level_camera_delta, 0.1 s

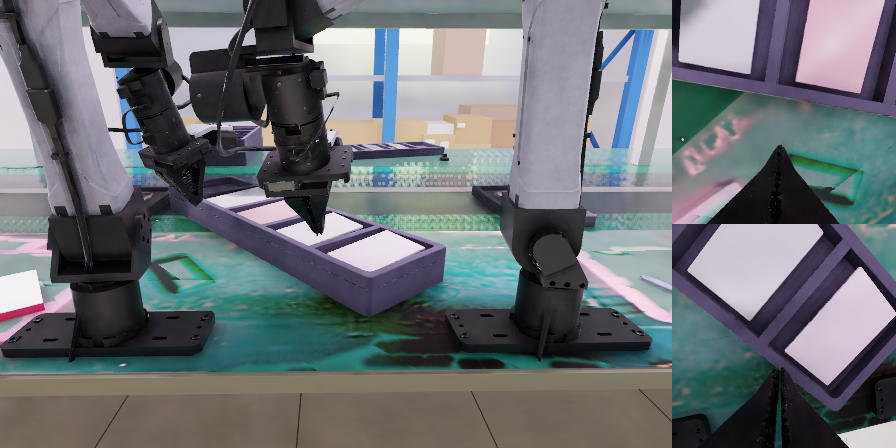R -22 169 507, 13 94 30, 99 -9 -14, 5. L -223 175 658, 22 94 26, 76 1 -65, 0. Camera 263, 0 32 95, 100 0 0

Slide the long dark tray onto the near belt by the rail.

R500496480498507493499 L500501497498500500500
